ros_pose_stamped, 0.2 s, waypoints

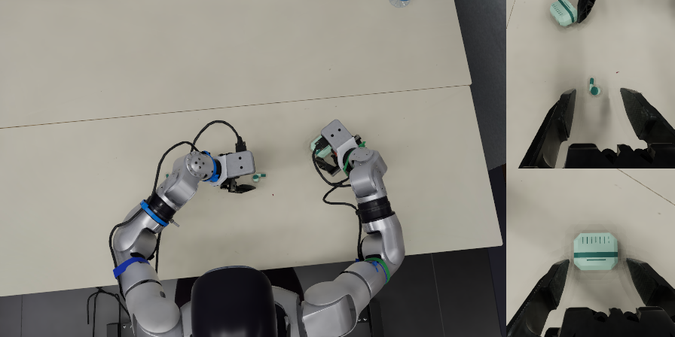R 345 -236 18, 43 29 -85, 56 -83 0, 71. L 297 -43 50, -3 -71 -71, -100 2 2, 53. Camera 91 -23 1089, 21 -3 -98, -11 -99 0
right_pose: {position: {x: 0.3448, y: -0.2362, z: 0.0181}, orientation: {x: -0.920, y: -0.282, z: -0.260, w: 0.079}}
right_gripper: {position: 0.0710}
left_pose: {position: {x: 0.2972, y: -0.0427, z: 0.0504}, orientation: {x: 0.649, y: -0.658, z: 0.260, w: 0.280}}
left_gripper: {position: 0.0530}

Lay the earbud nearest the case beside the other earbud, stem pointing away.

right_pose: {position: {x: 0.3396, y: -0.2428, z: 0.0480}, orientation: {x: -0.920, y: -0.282, z: -0.260, w: 0.079}}
right_gripper: {position: 0.0716}
left_pose: {position: {x: 0.2970, y: -0.0424, z: 0.0502}, orientation: {x: 0.649, y: -0.658, z: 0.259, w: 0.281}}
left_gripper: {position: 0.0517}
